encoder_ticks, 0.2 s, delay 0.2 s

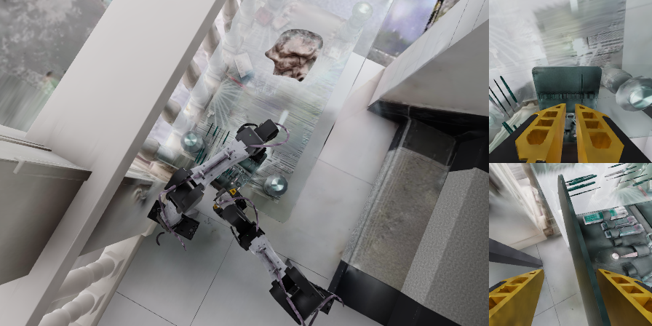R joints 70 117 61 13 3 1, 179 160 15, 29 67 -68, 92 -39 1, 66. L joints -23 122 104 -67 0 -12, 397 145 77, 7 -2 -100, -19 -98 1, 10. Camera 226 88 1043, 12 6 -99, 46 -89 0
2846,3380,2746,2191,2084,2062,66,1785,3434,3228,1280,2046,1915,10

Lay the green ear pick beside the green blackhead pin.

2845,3396,2726,2177,2076,2072,66,1761,3480,3212,1363,2038,1892,10
